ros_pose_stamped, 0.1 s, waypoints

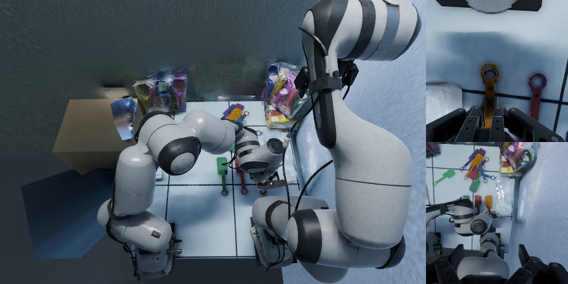R 271 -321 614, 0 0 -100, 0 -100 0, 90. L 224 -248 30, -3 0 -100, -6 100 0, 15. Camera -171 4 1183, 48 -2 -88, -7 -100 -1
right_pose: {position: {x: 0.2708, y: -0.3205, z: 0.6141}, orientation: {x: -1.000, y: -0.002, z: 0.001, w: 0.002}}
right_gripper: {position: 0.0896}
left_pose: {position: {x: 0.2245, y: -0.2482, z: 0.0304}, orientation: {x: 0.031, y: -0.999, z: 0.000, w: 0.016}}
left_gripper: {position: 0.0147}

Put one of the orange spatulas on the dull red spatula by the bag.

right_pose: {position: {x: 0.2707, y: -0.3206, z: 0.6141}, orientation: {x: -1.000, y: -0.002, z: 0.001, w: -0.001}}
left_pose: {position: {x: 0.2310, y: -0.2513, z: 0.0204}, orientation: {x: 0.023, y: -1.000, z: -0.001, w: 0.000}}
left_gripper: {position: 0.0000}
